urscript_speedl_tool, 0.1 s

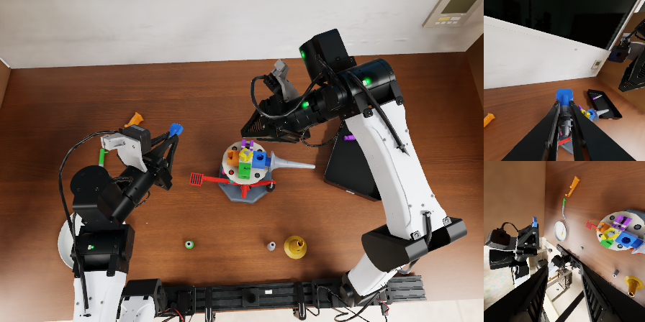R 25 546 272, -77 64 -6, 62 76 20, 46. L -142 568 270, 48 16 86, 86 -26 -43, 15. Camera 903, 0 93 37, 100 0 0

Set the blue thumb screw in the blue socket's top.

speedl(in_tool([0.106, -0.071, 0.033, 0.46, -0.01, 0.18]), a=5) # right
rq_move(129) # right
speedl(in_tool([0.020, 0.064, 0.042, -0.30, 0.21, -0.03]), a=5) # left
rq_move(255) # left
